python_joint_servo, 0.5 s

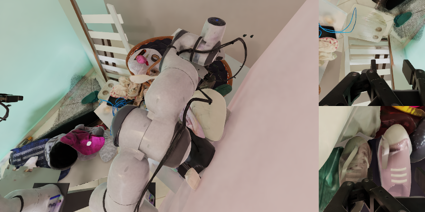R joints -24 29 -6 -79 3 109 15, 620 -591 283, 0 -2 -100, 73 69 -1, 67. L joints -32 -54 31 -151 31 128 -13, 422 266 406, 47 -7 -88, 16 99 0, 45. Camera 96 -374 975, 44 0 -90, -1 -100 0
right.servo_j([-0.417, 0.512, -0.111, -1.371, 0.047, 1.896, 0.265])
right.gripper.move(0.067)
left.servo_j([-0.564, -0.946, 0.537, -2.635, 0.541, 2.229, -0.223])
left.gripper.move(0.045)

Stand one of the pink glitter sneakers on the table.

right.servo_j([-0.417, 0.529, -0.109, -1.379, 0.049, 1.937, 0.257])
right.gripper.move(0.066)
left.gripper.move(0.044)
